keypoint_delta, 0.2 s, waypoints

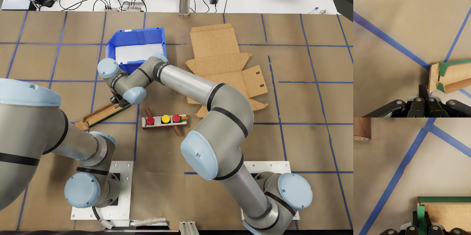R -243 933 393, 0 100 0, -86 0 -52, 10. L -508 902 237, 50 81 32, 66 -59 47, 0. Camera 959, 1 95 31, 100 -1 0

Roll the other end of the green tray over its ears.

R500500500492500495508500505 L495527499507495498506495500
